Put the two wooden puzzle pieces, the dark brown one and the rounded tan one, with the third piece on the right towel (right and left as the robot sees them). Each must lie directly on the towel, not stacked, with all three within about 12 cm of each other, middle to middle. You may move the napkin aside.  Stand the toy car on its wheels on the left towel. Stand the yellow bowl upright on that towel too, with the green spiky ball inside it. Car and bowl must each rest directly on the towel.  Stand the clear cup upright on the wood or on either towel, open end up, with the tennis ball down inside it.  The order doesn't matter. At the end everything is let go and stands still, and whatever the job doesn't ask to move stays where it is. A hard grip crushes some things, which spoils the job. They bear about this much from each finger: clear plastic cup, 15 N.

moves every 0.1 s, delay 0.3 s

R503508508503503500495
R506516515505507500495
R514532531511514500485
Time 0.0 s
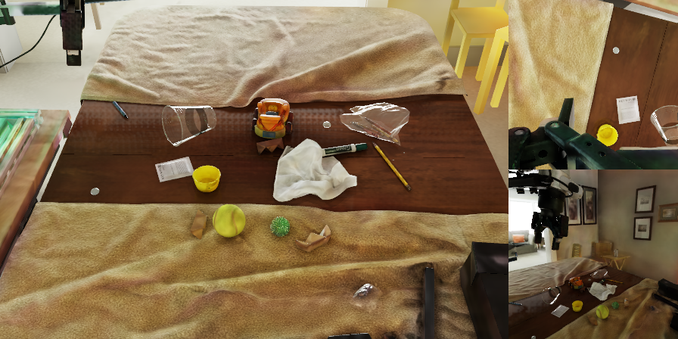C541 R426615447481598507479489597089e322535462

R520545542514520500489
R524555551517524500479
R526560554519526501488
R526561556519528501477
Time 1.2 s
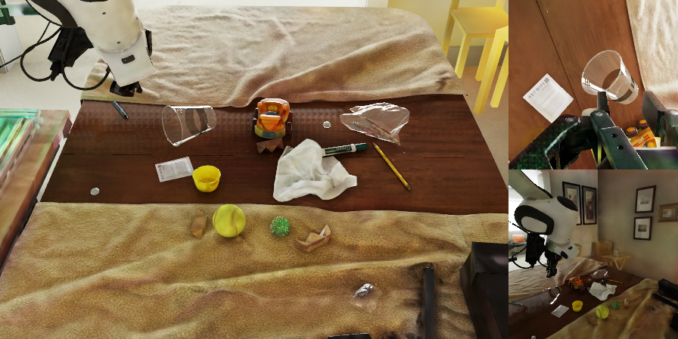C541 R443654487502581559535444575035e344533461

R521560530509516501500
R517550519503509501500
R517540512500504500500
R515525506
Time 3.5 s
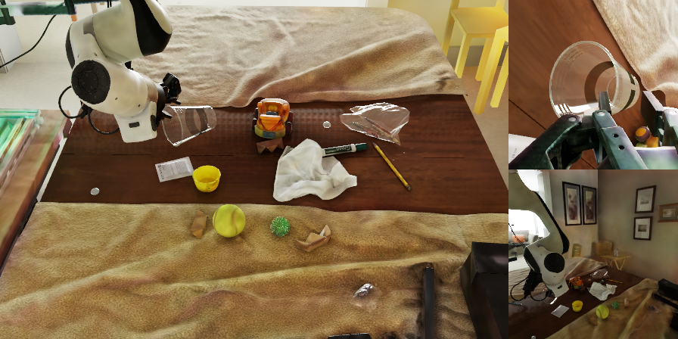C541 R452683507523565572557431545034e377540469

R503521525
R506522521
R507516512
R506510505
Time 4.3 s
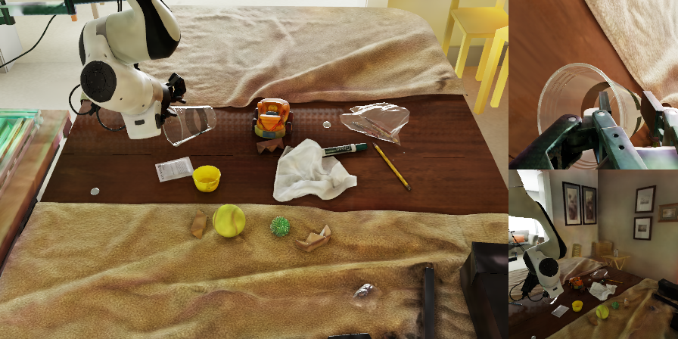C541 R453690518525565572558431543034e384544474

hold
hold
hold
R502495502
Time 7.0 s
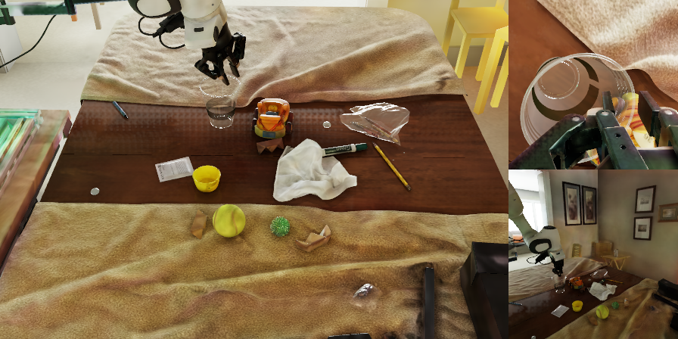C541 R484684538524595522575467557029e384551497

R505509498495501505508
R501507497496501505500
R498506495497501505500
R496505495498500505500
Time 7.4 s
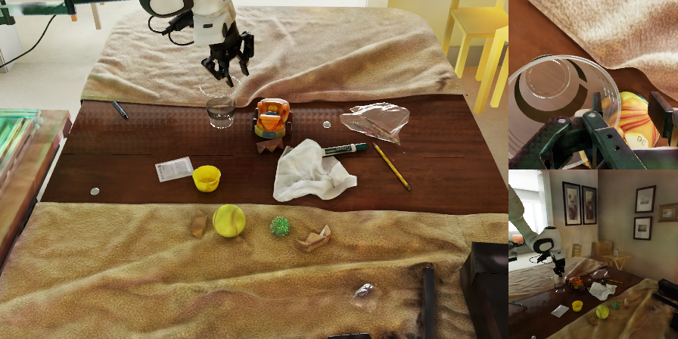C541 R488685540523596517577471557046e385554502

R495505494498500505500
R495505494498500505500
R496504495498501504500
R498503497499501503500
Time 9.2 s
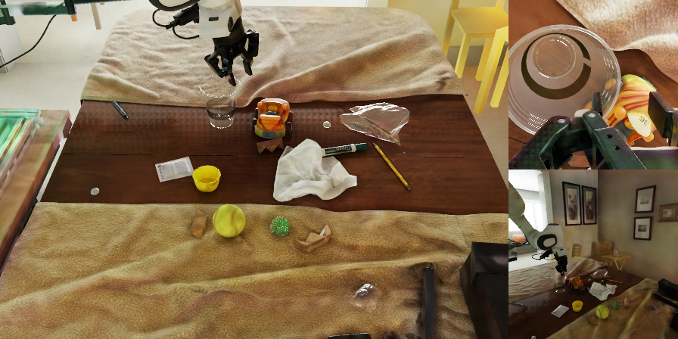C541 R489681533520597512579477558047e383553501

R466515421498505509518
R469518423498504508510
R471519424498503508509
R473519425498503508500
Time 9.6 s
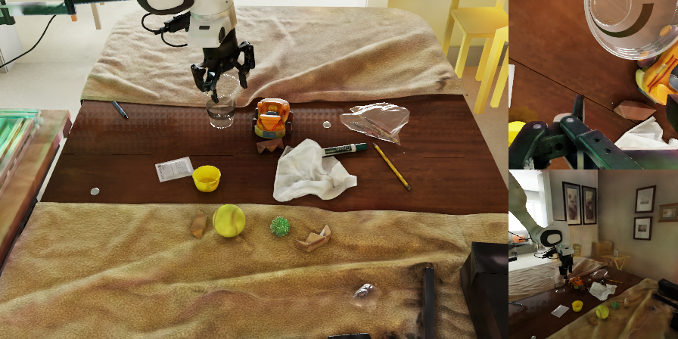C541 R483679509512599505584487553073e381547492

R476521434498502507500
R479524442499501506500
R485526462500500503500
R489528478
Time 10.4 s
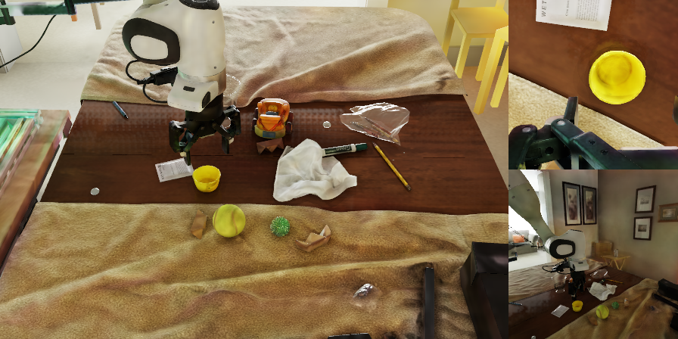C541 R473692471498600499589502545082e387548485

R503501503502498497500
R501501501501499497500
hold
R498501500
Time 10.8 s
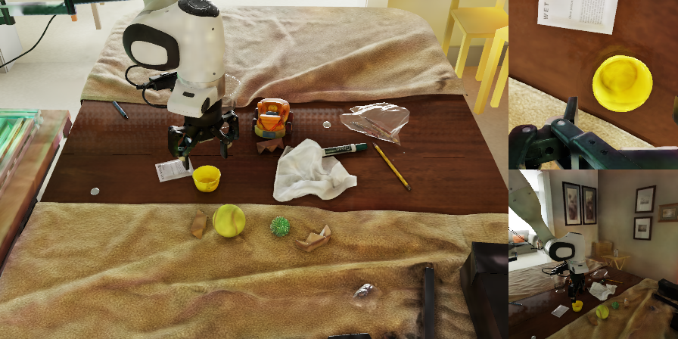C541 R472695471498600499589502546082e389550486

R497500501
R498499501
R499498501
R499498501
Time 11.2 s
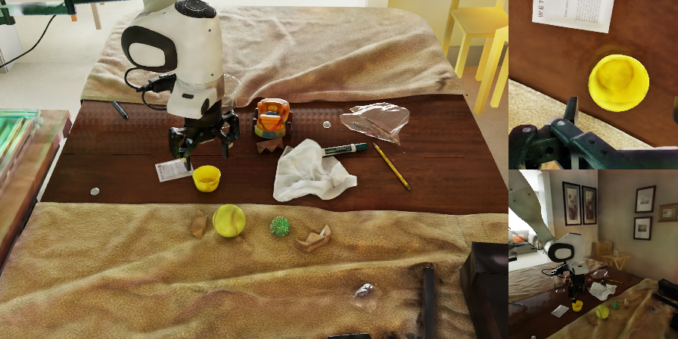C541 R473695471500600499588500547082e389550486

R499498501
R499498501
R499498501
R498507502
R497516503
R497527503
R499536501
R501538498
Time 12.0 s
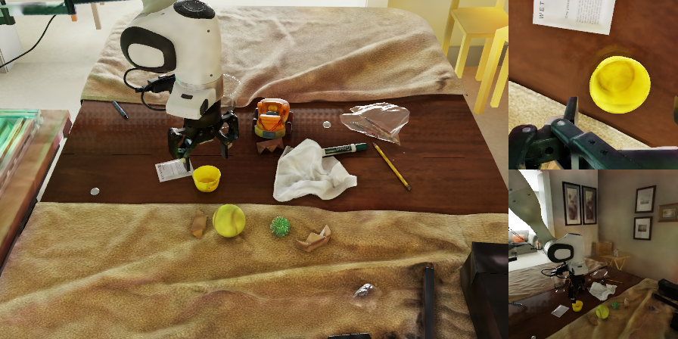C541 R472696472500600500589500546082e389550486

R503537496
R505528496
R507518497
R509511498
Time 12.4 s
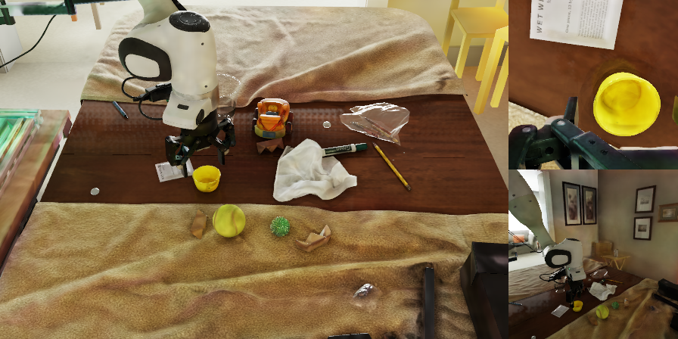C541 R471701473501600501589499546082e392552486

R510507499
R509507499
R508507499
R507507498
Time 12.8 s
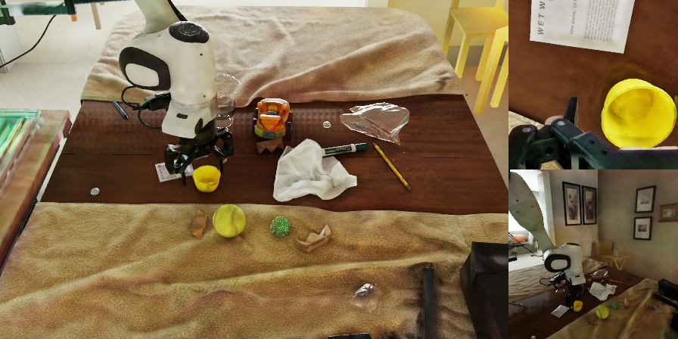C541 R469707473500600500589500546082e395555487

R504507499
R502505499
R500502500
hold
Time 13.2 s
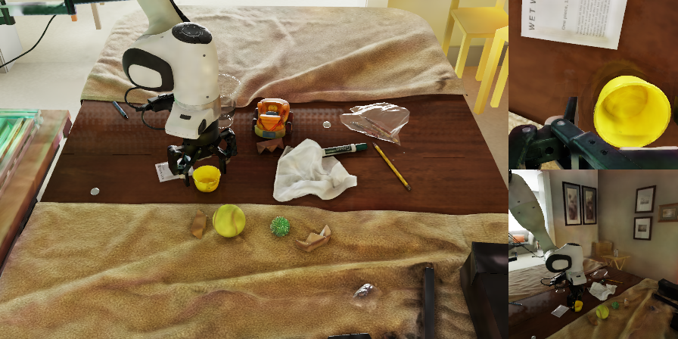C541 R471707473501600500589499546082e396556488

R499498501
R499497501
R498497501
R498497501
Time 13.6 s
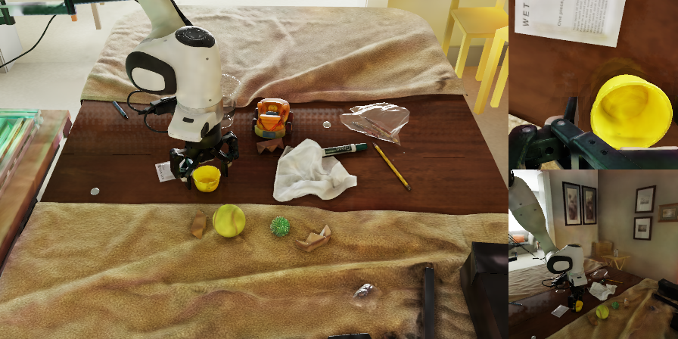C541 R472709472500600499588500547082e397557488

R498497501
R498497501
R498497501
R498497501
R498497501501500501460
R498497501501500501460
R499498500501500500460
R499498499500500500460
R499487499500500500460
R498475500500500500460
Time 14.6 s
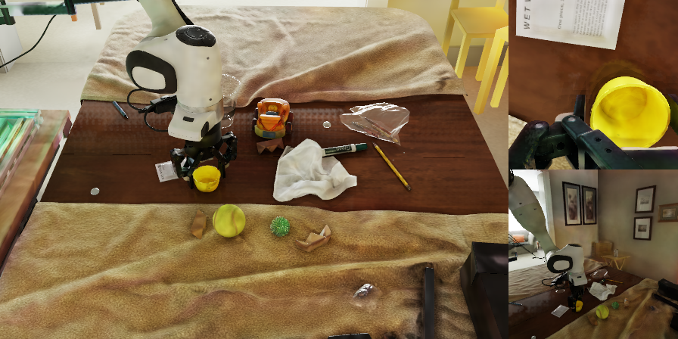C541 R472709473500600500589500547066e397557488

R492454515500499500460
R484438530499499500460
R471439554
R461447571
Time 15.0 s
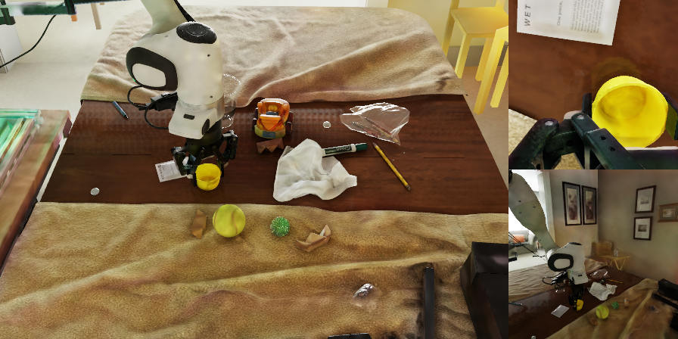C541 R473705472500600501588500547060e394555487

R454462582
R453474583
R461481583
R470483582
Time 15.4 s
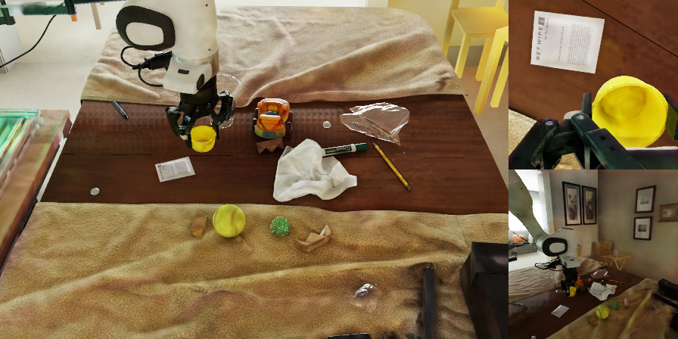C541 R468688487500600501588500548060e381545487

R486482583
R500482584
R518481584498502499490
R533483584497502499490
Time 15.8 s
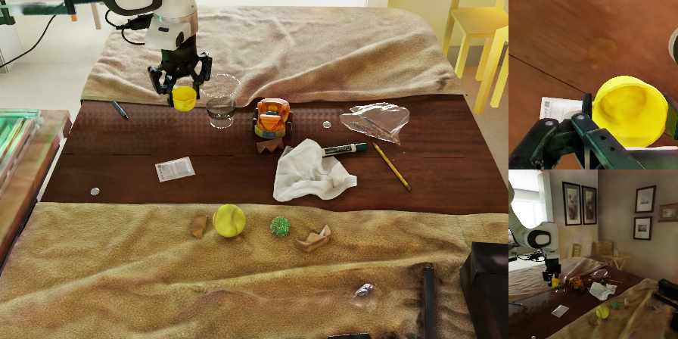C541 R457681514499600502588500548060e371541487

R546490582496502499490
R553498583495502499490
R556519582495502499490
R556537581496502499490
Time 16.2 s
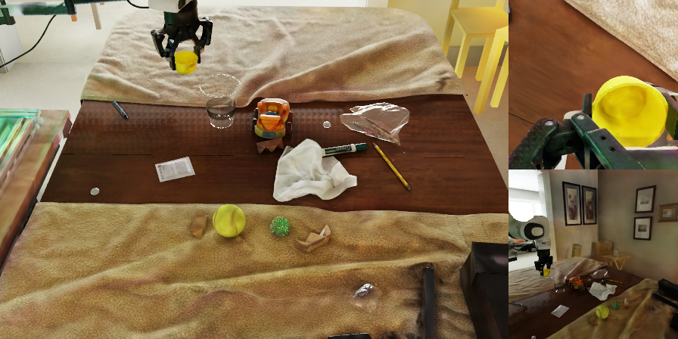C541 R458672539499600504587499548060e370542493

R545568562496502500490
R534591543496502500490
R522600525497502500490
R517597515498502499490
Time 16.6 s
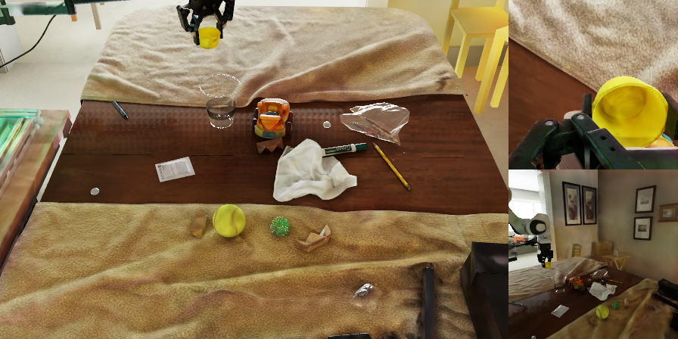C541 R470671561500600503587499548060e377552506

R514577512
R512558512
R511536513
R509521513
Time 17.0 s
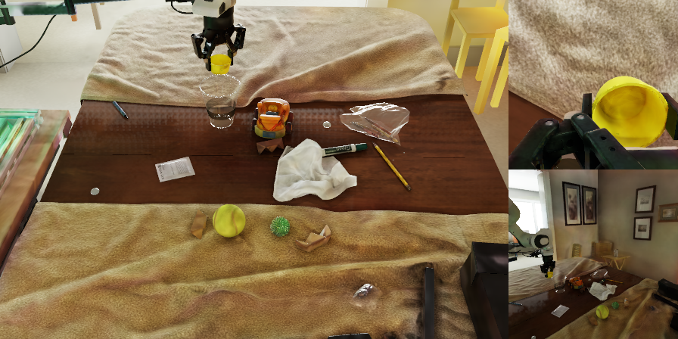C541 R475696567498600499588502547060e386568516

R508513512
R506511510
R505512509
R504513508
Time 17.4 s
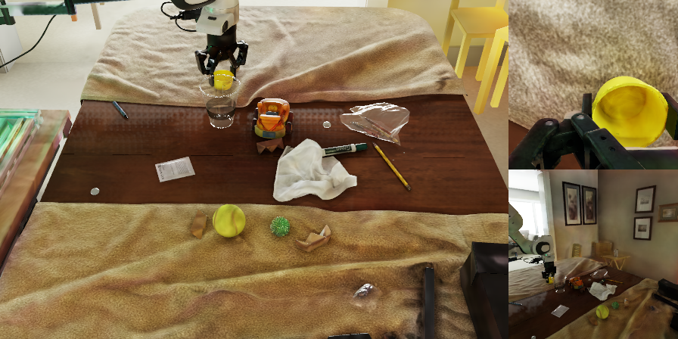C541 R476705567498600499588502547060e390575519

R504513507
R503510504
R503506502
R502502501
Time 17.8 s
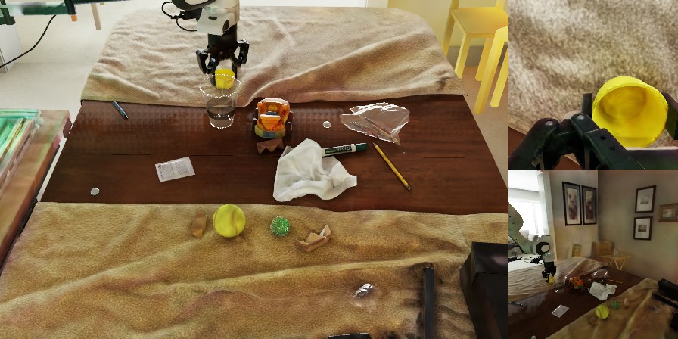C541 R477705569499600500588501547060e390575520

hold
hold
hold
hold
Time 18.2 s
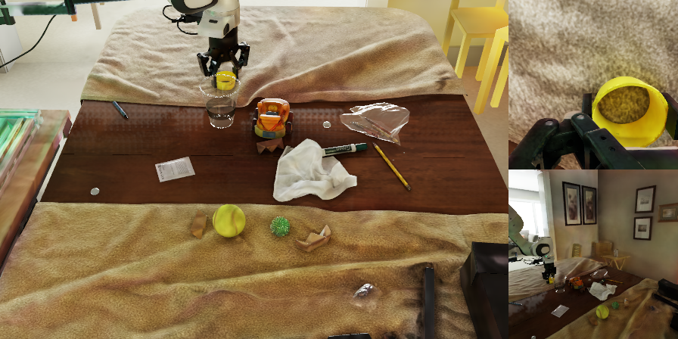C541 R477707570500600500588500547060e391577520

R499500499500501500526
R499500499500501500526
R499486499500501500526
R499473499499500500521
R502447492499500500512
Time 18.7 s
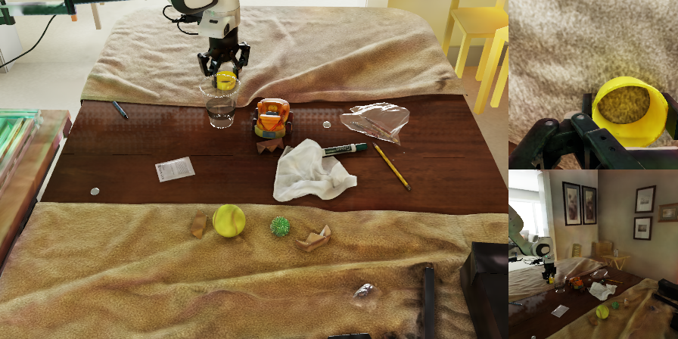C541 R478707570500600500588500547062e391577520

R504423484
R510416462503508503500
R513417443508516505500
R517437423512523506500
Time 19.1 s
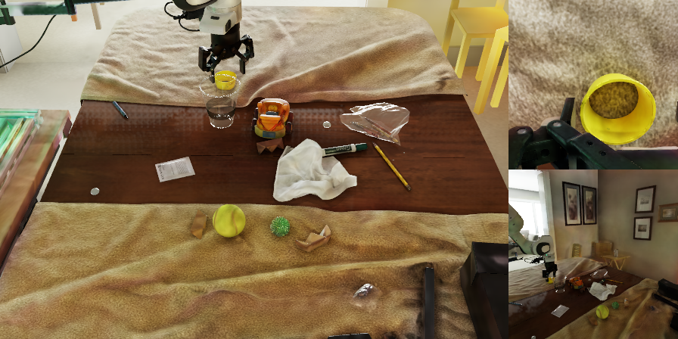C541 R480703570502600502588498547086e390575519

R518457412515526507500
R517473409516526508500
R517482412516525507500
R519489419518527506500
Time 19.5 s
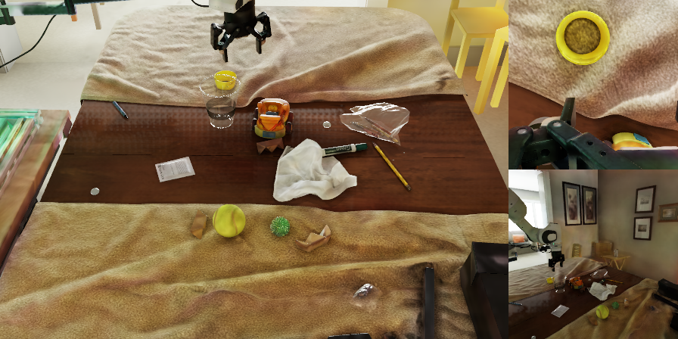C541 R491682557503599510595494532086e390565509

R521494425521529506500
R518511447517522504500
R514528465511513503500
R506535491505505502500
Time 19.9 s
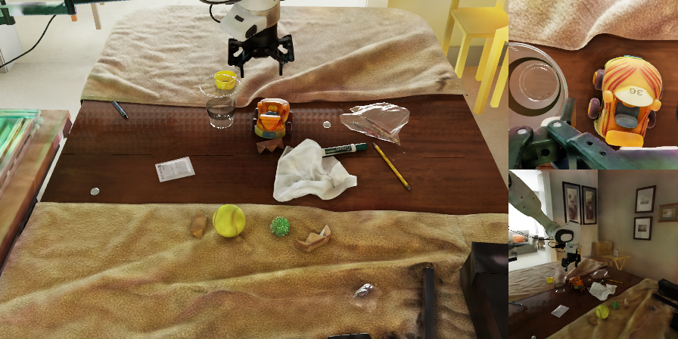C541 R503678529504597526600496501086e396560496

R502537510
R502525517
R502511514
R502500508
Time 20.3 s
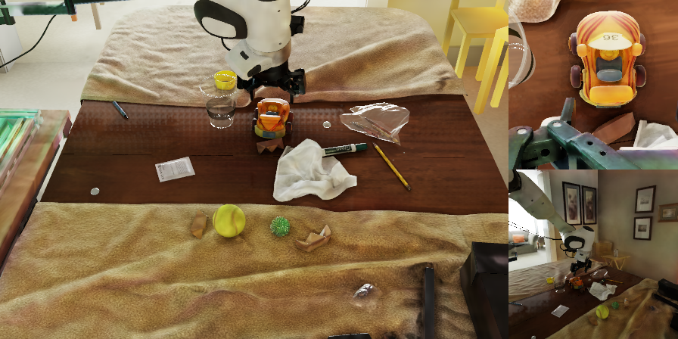C541 R508685515506593537599500484086e402563489

R502494504
R501493503
R499494502
R498495501
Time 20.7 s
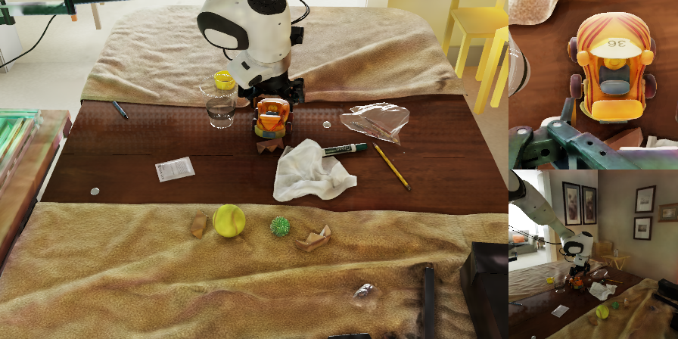C541 R508691518506593536599500485086e405567491

R497496501
R497497501
R497497500
R497497500
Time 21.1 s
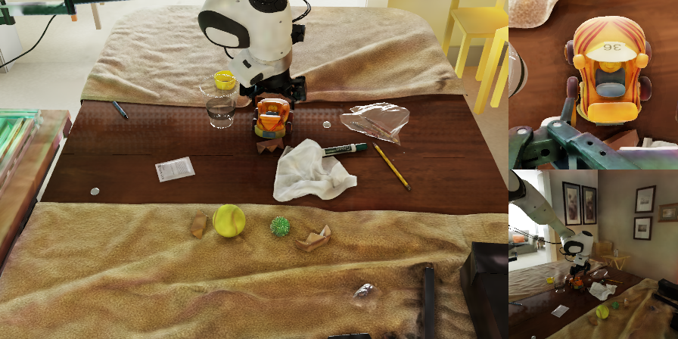C541 R509691519506593537599499485086e405567491

R497497500
R496498500
R496499500
R496500499
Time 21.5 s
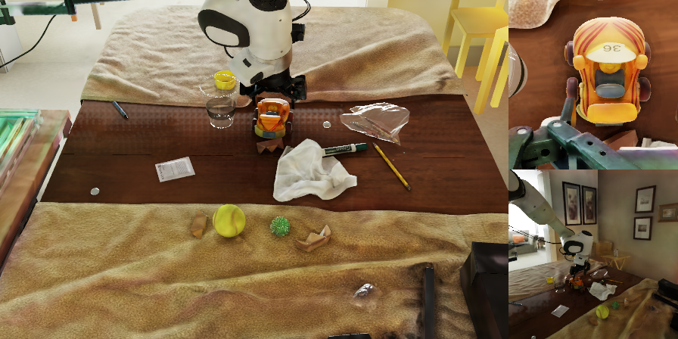C541 R509690519506593536599499485086e404567491

R495500499
R496500499
R497500500
R498500500
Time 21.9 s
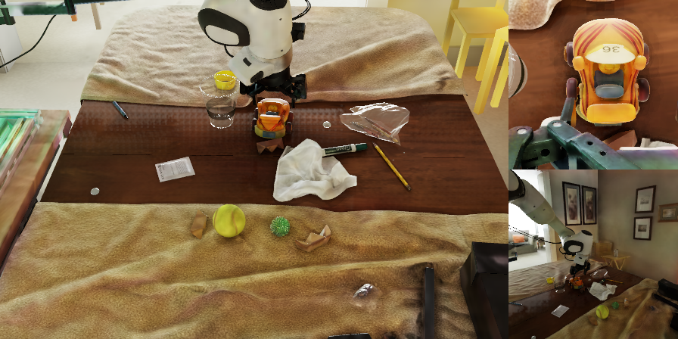C541 R509690519506593536599499485086e404566491

hold
hold
hold
hold
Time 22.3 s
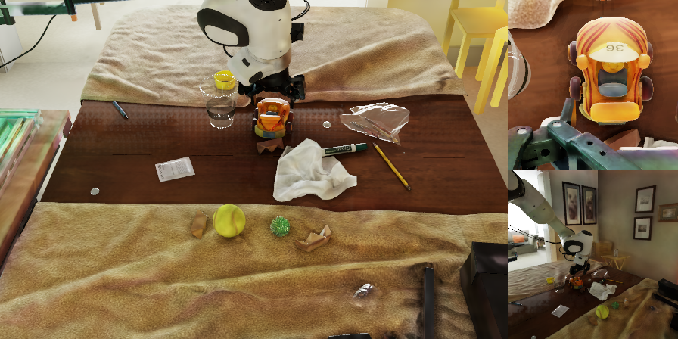C541 R508690519506593537599500485086e404566491

R498507505510500499500
R496515510519499498500
R497526514518498498500
R501535514512499498500
R505538516506499499500
R508539520
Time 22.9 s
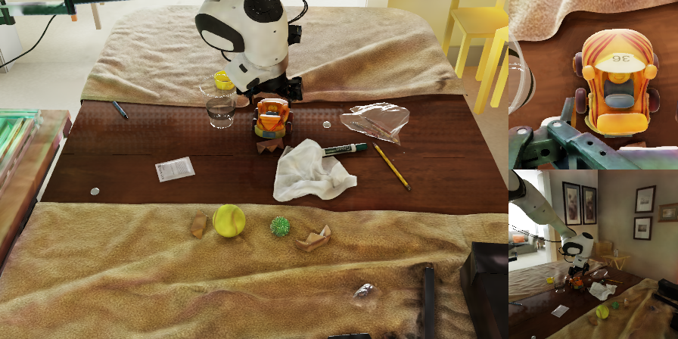C541 R507691522506589546599500485086e405567490

R513530516
R517521509499501497500
R516518501498501497500
R515517498498502497500
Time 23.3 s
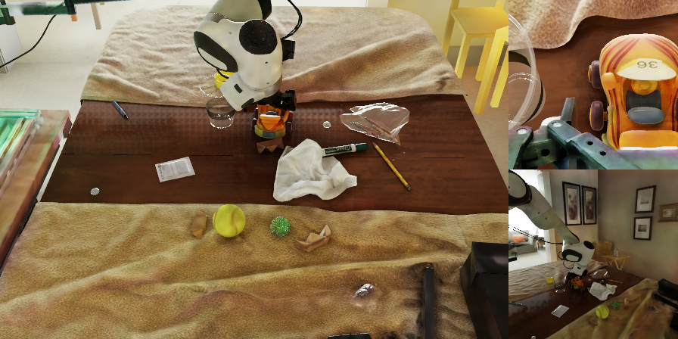C541 R504699526504584553599503487086e408570487

R514516497498502498500
R513516498498502498500
R512514499
R509509500
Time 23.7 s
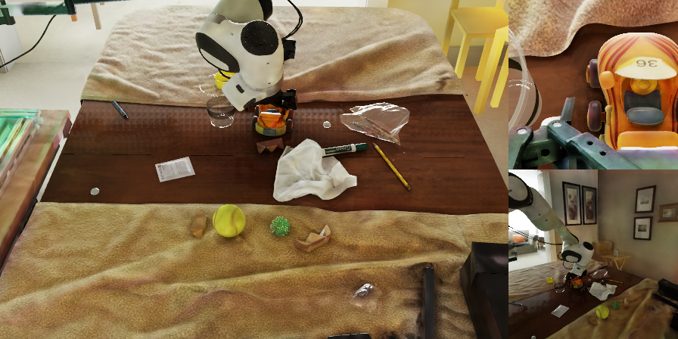C541 R505700528505584554599502487086e409571488

R507503501
R504497500
R501497499
R499497499
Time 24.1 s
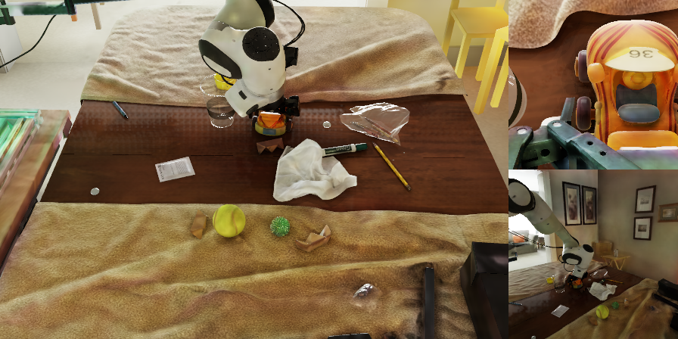C541 R507704527507585552599501487086e411575489

R498497500
R497498501
R497498501
R497498500
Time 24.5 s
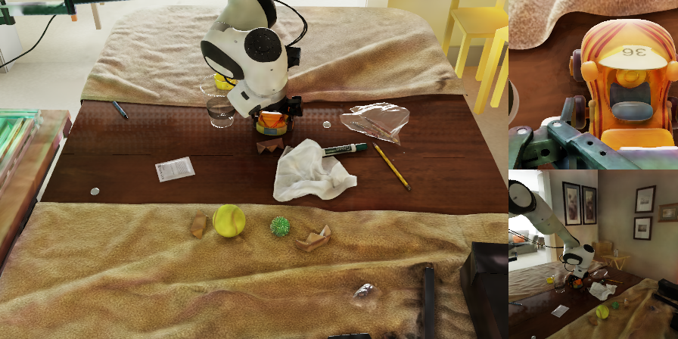C541 R508704527508585552599500486086e411575488

R498498500
R498498499
R498498499
R498498499
R498497499500499500460
R498497499500499500460
R498497499500499500460
R496501499500499501460
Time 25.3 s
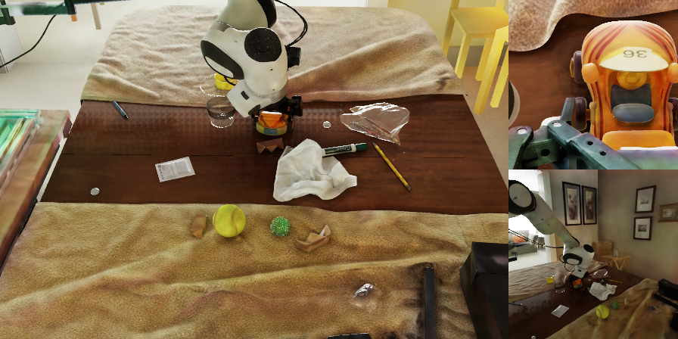C541 R508704528507585552599500486085e411575488

R495490498500499501460
R495478498500499501460
R499462516500499501460
R503448534
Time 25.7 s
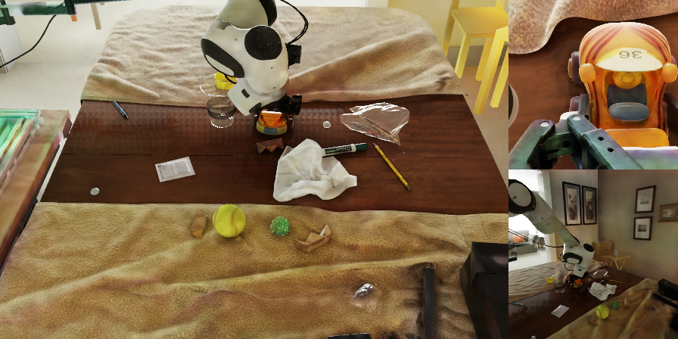C541 R509703528508585553599500486065e411575488

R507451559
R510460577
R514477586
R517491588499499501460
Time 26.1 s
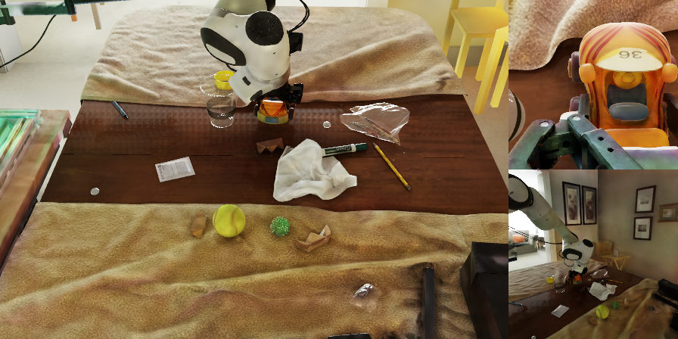C541 R510695532508584553599500485065e409572489

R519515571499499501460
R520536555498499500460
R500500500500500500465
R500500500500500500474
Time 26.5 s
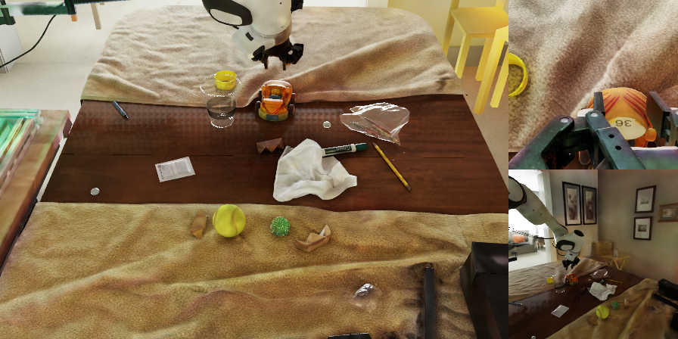C541 R511683557508584554599500486039e405571496

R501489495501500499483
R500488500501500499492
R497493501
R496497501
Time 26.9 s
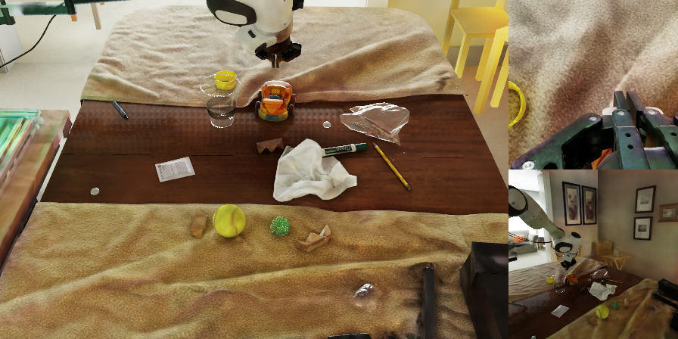C541 R511687563507585553599501486004e407576500

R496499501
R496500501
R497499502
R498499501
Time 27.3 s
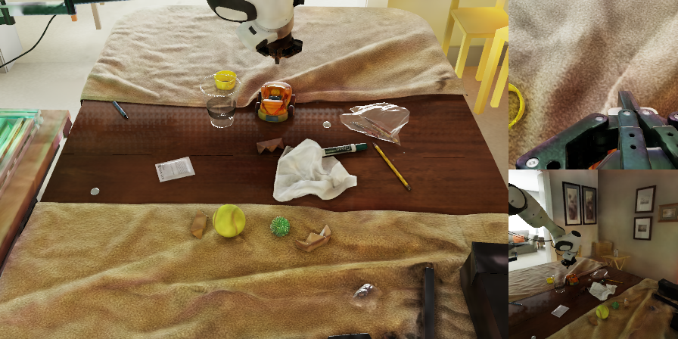C541 R512685563507584553599501486000e406575499

R499498501
hold
hold
hold
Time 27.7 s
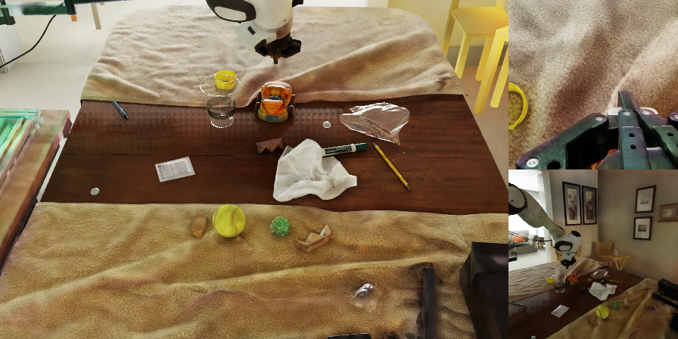C541 R511685564507584554599501486000e406575499

hold
hold
R500500493495500500520
R500499486490500501520
R500497473479500503540
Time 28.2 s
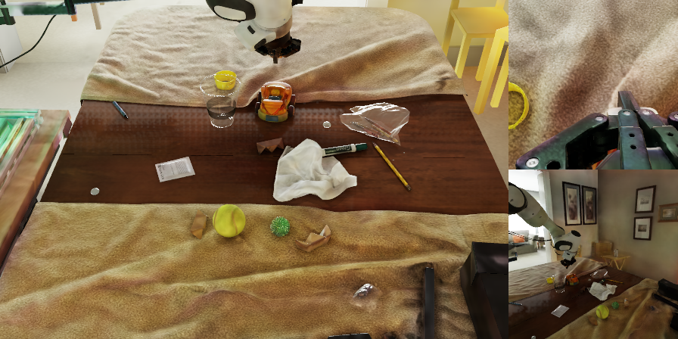C541 R511685564507584554599501486000e406574499

R498494463471501505540
R498493461465502506540
R500493462463502505540
R503498465468502504540
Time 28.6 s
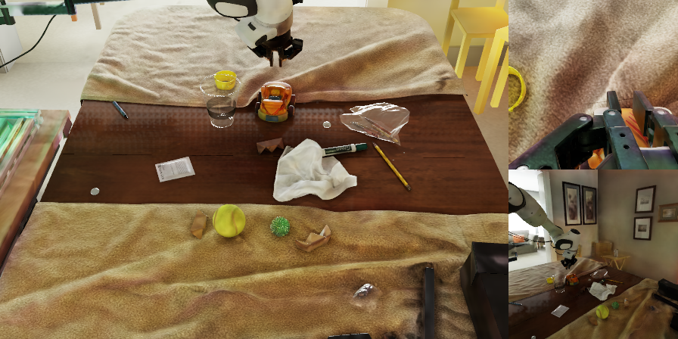C541 R511685558506590544599500487024e405574501

R506505467474502503540
R510516475483502502534
R511524482489502501525
R511521490493501500517
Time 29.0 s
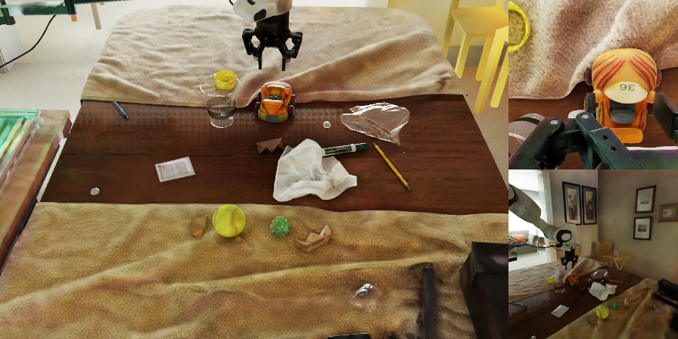C541 R508682548501599515599501487054e400573506

R510514496495501500508
R511507500496501499500
R512503502497501499500
R511502502497501499500
